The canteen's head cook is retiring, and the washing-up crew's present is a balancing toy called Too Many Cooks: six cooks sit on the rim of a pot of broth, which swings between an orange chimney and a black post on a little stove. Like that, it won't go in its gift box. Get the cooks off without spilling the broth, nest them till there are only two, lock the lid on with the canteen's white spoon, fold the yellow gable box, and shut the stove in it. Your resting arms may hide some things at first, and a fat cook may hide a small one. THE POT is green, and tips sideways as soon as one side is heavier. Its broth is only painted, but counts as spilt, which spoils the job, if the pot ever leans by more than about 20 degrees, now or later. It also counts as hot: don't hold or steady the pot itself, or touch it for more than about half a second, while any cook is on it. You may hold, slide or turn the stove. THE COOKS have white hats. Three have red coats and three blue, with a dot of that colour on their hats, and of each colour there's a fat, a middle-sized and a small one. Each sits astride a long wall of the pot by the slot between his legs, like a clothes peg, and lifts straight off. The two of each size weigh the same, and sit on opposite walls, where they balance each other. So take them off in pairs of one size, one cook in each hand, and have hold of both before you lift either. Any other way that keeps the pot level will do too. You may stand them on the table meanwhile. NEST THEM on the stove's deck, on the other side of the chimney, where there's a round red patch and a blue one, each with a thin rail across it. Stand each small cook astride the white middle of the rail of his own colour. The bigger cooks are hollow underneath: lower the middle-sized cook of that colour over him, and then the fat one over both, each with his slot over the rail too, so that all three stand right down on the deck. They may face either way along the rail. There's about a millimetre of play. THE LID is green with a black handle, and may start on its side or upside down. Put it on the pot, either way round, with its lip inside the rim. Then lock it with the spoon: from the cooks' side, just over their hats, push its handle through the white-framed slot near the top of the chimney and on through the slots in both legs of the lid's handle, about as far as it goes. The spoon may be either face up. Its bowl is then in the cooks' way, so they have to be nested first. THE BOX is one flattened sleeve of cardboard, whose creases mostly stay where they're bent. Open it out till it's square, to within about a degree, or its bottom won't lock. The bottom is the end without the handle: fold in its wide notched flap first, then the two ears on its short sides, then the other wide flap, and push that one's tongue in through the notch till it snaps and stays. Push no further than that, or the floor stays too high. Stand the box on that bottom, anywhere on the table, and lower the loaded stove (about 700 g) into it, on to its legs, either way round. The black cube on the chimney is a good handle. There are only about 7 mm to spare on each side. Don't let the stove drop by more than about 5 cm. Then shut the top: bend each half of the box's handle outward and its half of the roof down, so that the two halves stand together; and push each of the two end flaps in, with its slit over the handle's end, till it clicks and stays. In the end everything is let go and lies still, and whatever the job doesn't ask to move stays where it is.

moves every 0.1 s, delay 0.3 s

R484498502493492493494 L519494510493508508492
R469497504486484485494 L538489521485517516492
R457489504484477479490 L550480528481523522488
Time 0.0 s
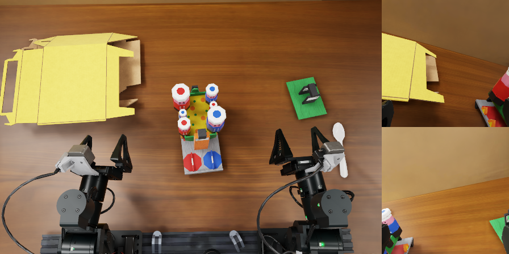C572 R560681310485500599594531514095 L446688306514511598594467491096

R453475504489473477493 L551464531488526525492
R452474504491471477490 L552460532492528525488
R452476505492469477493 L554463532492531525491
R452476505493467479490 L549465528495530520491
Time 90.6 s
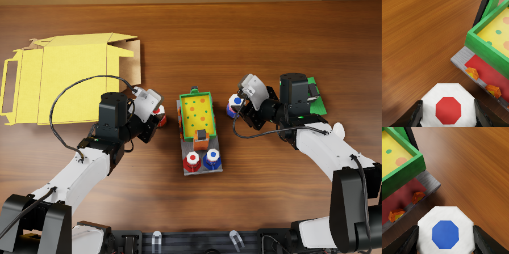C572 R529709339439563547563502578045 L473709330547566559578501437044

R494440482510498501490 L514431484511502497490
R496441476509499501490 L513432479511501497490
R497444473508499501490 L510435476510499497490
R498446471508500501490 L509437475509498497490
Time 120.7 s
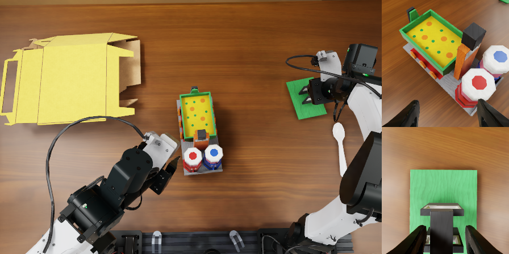C572 R586713350492590542598500519035 L484688296547565560578502437052

R499499500500500500492
R500499500500500500492
R500499500500500500492
R495474503503499500490
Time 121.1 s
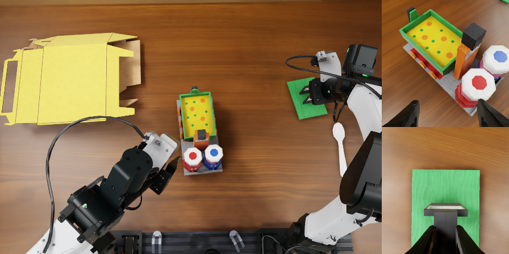C572 R586713350491590542598500519018 L484688296547565560578502437052

R490449507505498499490
R485427507507499499490
R484410512511500498490
R480412508511502497490
R476423504510504497490
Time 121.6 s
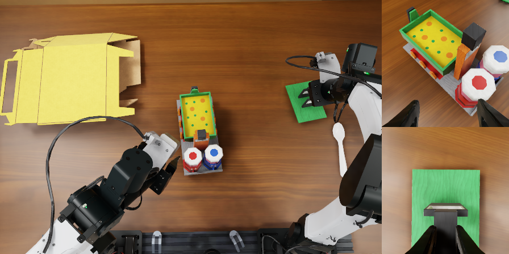C572 R583708347489592537598503521018 L484688296547565560578502437052

R465447496506505498490
R458464489504506498490
R450474487503507498490
R447479485504508498490
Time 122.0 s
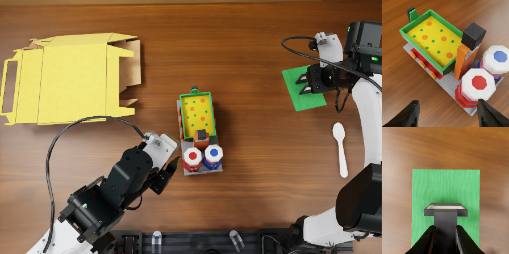C572 R574689347489590542598502521018 L484688296547565560578502437052

R446485483503509499490
R447488482502510499490
R447487486502511499490
R445486489503511499490
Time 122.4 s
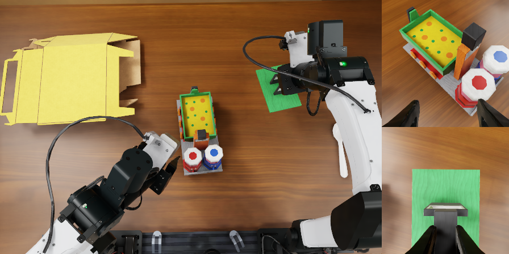C572 R551683342488590542598503522018 L484688296547565560578502437052

R447483493504511499490
R449482497505510499490
R452485498505510499490
R453486498505509500490
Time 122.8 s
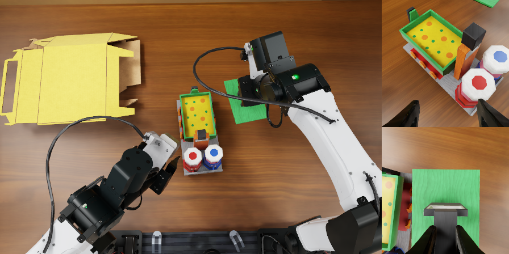C572 R532683336489591540598503520018 L484688296547565560578502437052

R452486498506508500490
R451485498506507500490
R464488496506507501490
R478492495507507502490
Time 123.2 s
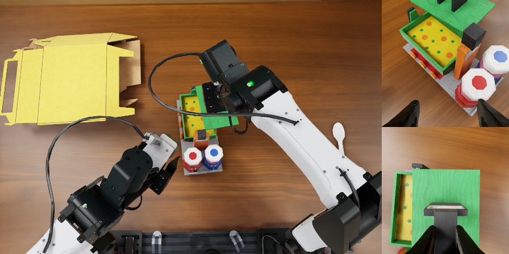C572 R511682331490591540598503517018 L484688296547565560578502437052

R494495497508507502490
R501500498509505502490
R507498498508504501490
R507490499508503501490
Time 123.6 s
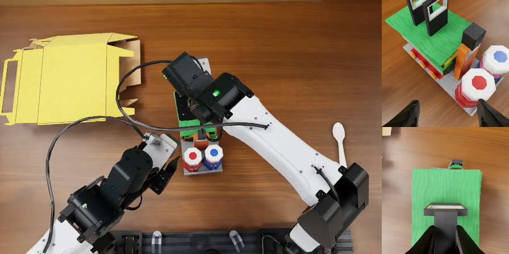C572 R500683327489591541599505515018 L484688296547565560578502437052

R509491503505503500490
R511496507504504498490
R510497507503504498490
R508496505503503498490
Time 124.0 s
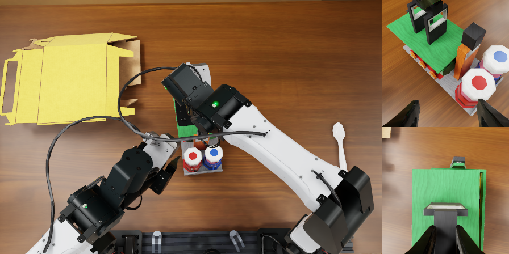C572 R500686326489589544599506512018 L484688296547565560578502437052

R508496505503503498490
R508496505503502498490
R508496505503502498490
R508495505503502498490
R506495504503502498490
R505494503503502499490
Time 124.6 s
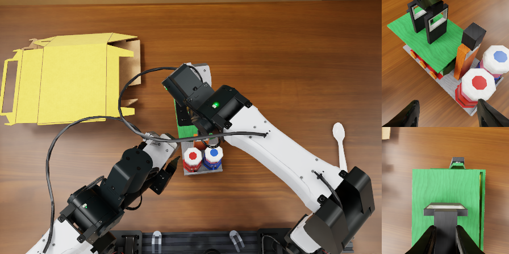C572 R501686326489589544599506512018 L484688296547565560578502437052

R503494502
R502495501
R501495501
R500496500
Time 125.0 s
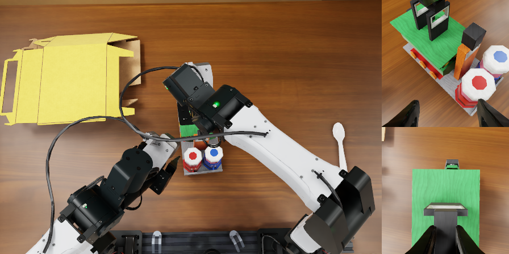C572 R502686327491588546599504511018 L484688296547565560578502437052

R500497500
hold
hold
hold
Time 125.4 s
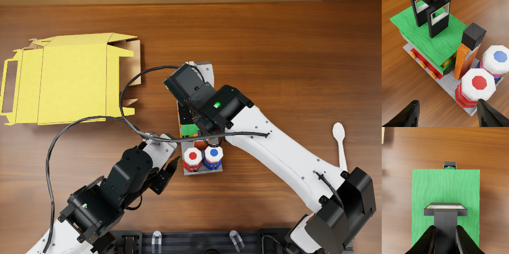C572 R502685327492588547599504510018 L484688296547565560578502437052

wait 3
R499506500498499499490
R498512500497499498490
R498513501497499497490
R497515501497499497490
R497518501496499497490
R497520501496499496490
R497521501495499496490
R497514501497499497490
R497507501498499499490
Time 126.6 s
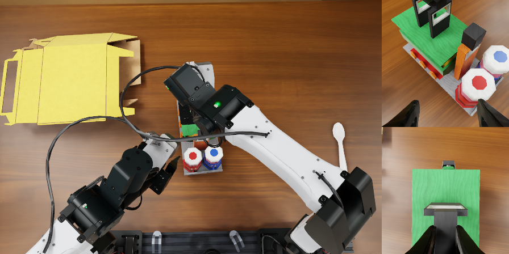C572 R503686327493588546599503510018 L484688296547565560578502437052

R497507500
R497507500
R497507500
R497507500
R497507500
R497507500
R497506500
R497505500
R498502500
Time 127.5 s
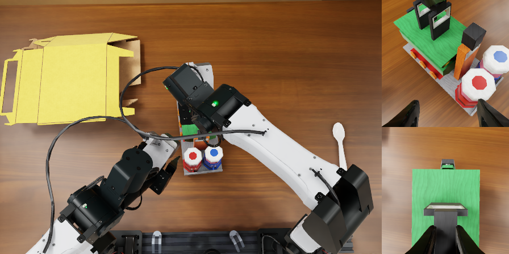C572 R503688327494589545600502509018 L484688296547565560578502437052

R498500499
R498499499
R498499499
R498499500
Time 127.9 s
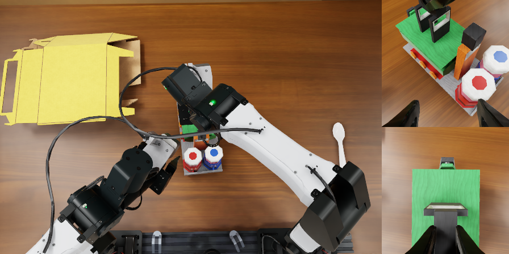C572 R502689328494590544600502510018 L484688296547565560578502437052

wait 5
R499499501
R499502501
R499506501500500499490
R500509501499500498490
R500511501
R500512500498500497490
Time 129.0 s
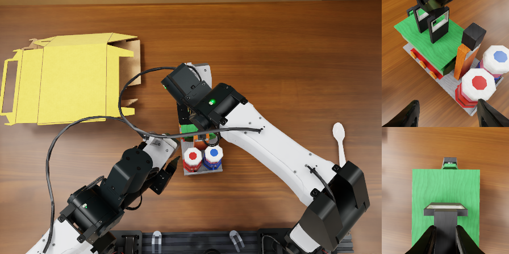C572 R502689328494590544599502510018 L484688296547565560578502437052

R500511500498500497490
R500509500
R501508500
R502508499
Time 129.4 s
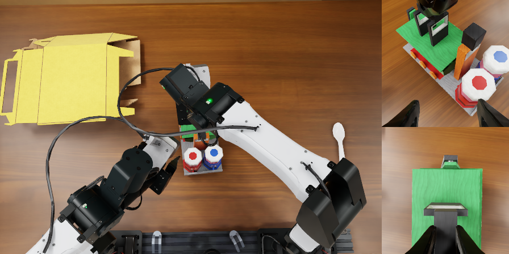C572 R501691328495590542599501510018 L484688296547565560578502437052

R502508499
R501508499
R501508499
R502508500
R502507500
R502501499501500500490
R502494499502500501490
R503492499
R503490499503500502490
R502488498503500502490
R502486498504500503490
R503483498504500503490
R504481498505500503490
R503484498504500503490
R503488499503500502490
R503492499
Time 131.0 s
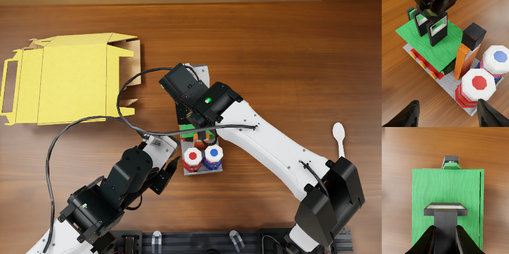C572 R501691328495590543599501510018 L484688296547565560578502437052

R503492499
R502492498
R502492498
R503492498
R503492499
R503492499
R503491498
R502492499
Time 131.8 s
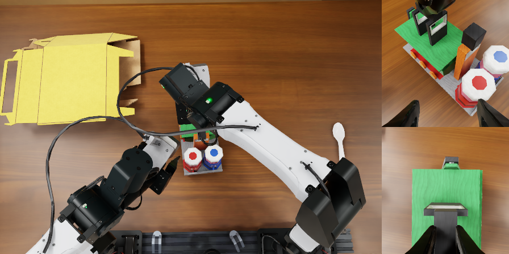C572 R501691328495590543599501510018 L484688296547565560578502437052

R501494500
R501498500
hold
hold
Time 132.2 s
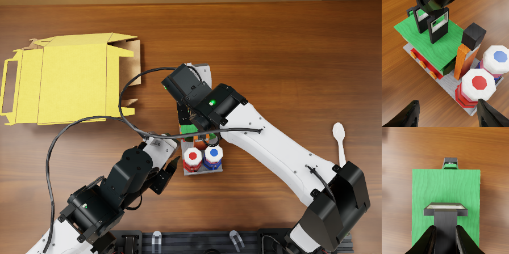C572 R502689328493589544599502510018 L484688296547565560578502437052

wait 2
R501500501500501499490
R502501502
R503501502501502498490
R503502502
R503502502
R502502501
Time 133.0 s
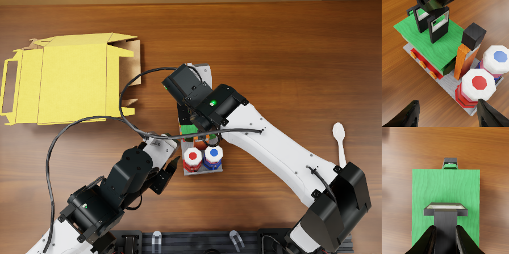C572 R502689328493589545599502510018 L484688296547565560578502437052

R501502501
R501502500
R501502500
R501502500
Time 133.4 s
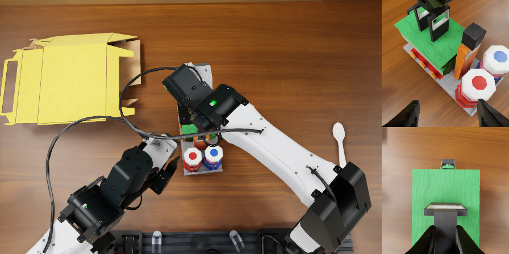C572 R502689328494589545599501510018 L484688296547565560578502437052

R501502500
R501502500
R501502500
R500502500
R500502500
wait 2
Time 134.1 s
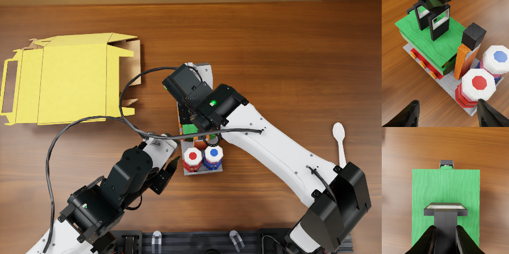C572 R503689328495589546600501509018 L484688296547565560578502437052

hold
hold
hold
hold
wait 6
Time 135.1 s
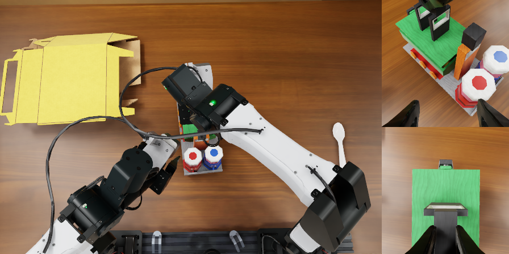C572 R503689328495589546600500509018 L484688296547565560578502437052

hold
R499500500499499500490
R499507500498499498490
R498512501497499498490
R497510501498499498490
R498508500498499498490
R498509500498499498490
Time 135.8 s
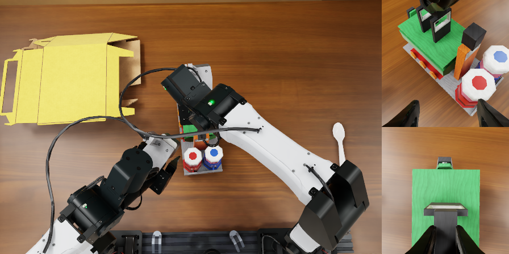C572 R503691328497590544600499509018 L484688296547565560578502437052

R499512501497499497490
R499513501497499497490
R499513500497499497490
R499509499498499498490
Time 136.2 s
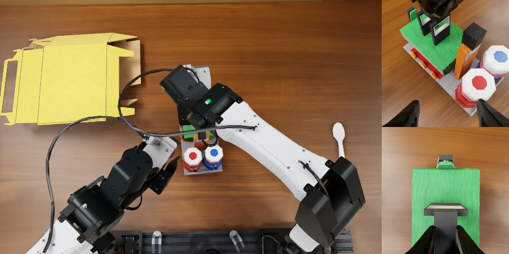C572 R503692328498590543600498509018 L484688296547565560578502437052

R499505499499499499490
R500505500
R500505500
R500505500
R500505499
R500505499
R500505500
R500505500
R500505499
R499503499499499499527
R500501499499499499527
R500500500499499500518
